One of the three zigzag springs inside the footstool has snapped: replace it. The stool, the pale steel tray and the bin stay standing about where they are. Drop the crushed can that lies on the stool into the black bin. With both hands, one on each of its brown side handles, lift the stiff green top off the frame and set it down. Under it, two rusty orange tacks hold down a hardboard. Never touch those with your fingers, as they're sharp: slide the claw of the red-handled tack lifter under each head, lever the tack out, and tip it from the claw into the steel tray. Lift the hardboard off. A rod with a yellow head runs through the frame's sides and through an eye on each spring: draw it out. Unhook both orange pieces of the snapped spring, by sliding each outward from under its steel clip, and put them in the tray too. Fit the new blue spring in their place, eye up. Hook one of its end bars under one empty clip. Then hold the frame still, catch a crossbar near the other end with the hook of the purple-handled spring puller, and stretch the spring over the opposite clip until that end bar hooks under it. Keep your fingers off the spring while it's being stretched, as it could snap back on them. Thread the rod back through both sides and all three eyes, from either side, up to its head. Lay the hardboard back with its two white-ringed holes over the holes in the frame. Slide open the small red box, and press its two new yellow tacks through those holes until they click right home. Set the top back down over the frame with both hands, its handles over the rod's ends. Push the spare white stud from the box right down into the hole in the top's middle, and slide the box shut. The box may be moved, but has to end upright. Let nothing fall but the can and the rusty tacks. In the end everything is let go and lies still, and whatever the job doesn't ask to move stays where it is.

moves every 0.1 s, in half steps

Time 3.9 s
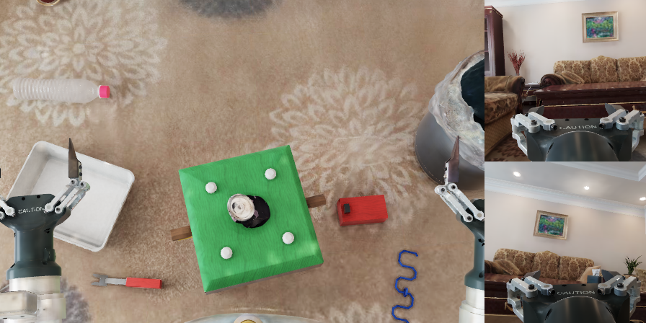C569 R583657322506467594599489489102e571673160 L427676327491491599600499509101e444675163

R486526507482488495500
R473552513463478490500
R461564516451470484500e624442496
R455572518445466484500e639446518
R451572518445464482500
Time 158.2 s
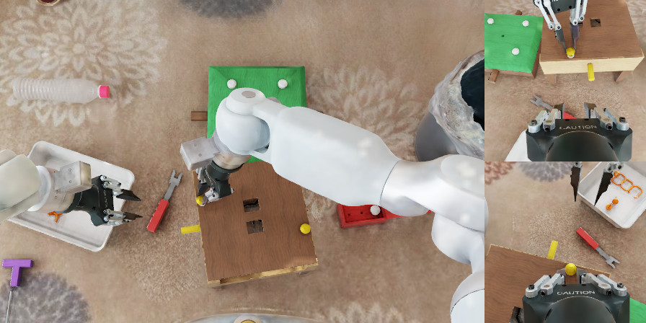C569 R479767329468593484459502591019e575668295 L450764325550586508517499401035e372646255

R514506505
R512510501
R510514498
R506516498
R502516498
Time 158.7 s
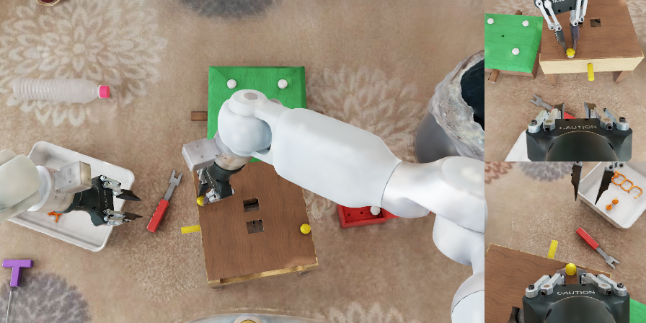C569 R479768329468593484458501591019e575668294 L450764325550586508517499401035e372646255

R502516500
R502514504
R504512506
R506510508
R506508506
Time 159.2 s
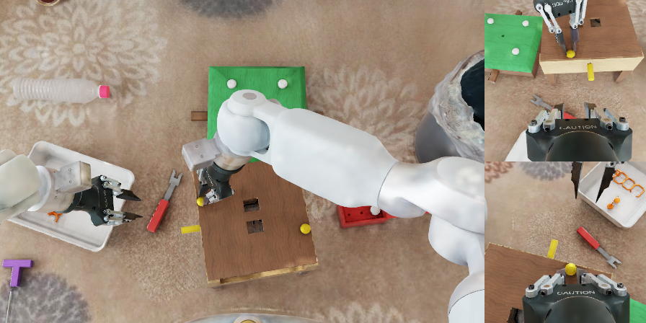C569 R479770329468593483458502591019e574668294 L450764325550586508517499401035e372646255

R506508502
R506506502
R506506502
R506508502
R506512502
R500500500
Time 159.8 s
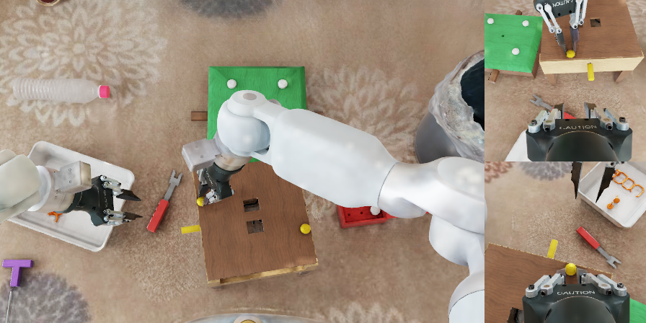C569 R479770329468593483458502591019e574668294 L450764325550586508517499401035e372646255

hold
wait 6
R500506500
R502508500
R502512500
R500500500
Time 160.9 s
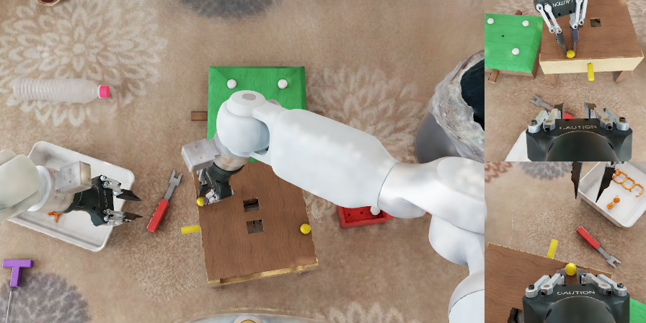C569 R479770329468593484458502591019e574668294 L450764325550586508517499401035e372646255

hold
hold
hold
hold
R500502500500500500514
R500502500500500500509
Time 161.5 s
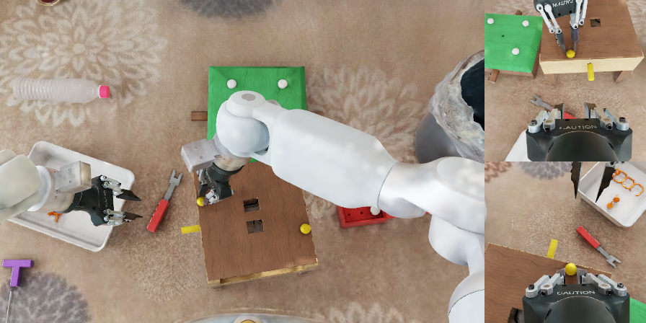C569 R480770329469594484459502591024e574668294 L450764325550586508517499401035e372646255

R500500500500500500507
hold
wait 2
R504472500
R508446504
R531448523510504502509
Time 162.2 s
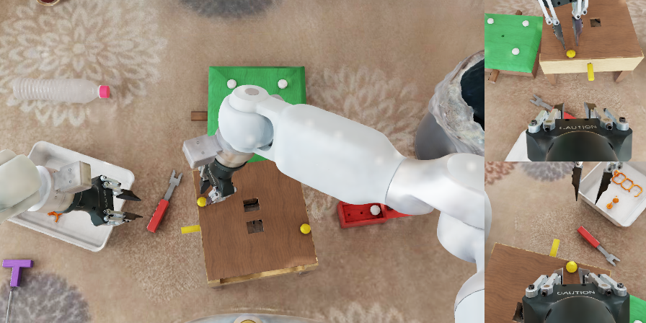C569 R482764330469594485459501591029e578666294 L450764325550586508517499401035e372646255

R553468532516508501509
R592488540522512499507 L500504538512502503500
R606494549528514501500 L497508574524502509500
R616498547528514501500 L497510608535502512500
R614498545526514501500 L496512626541502516500
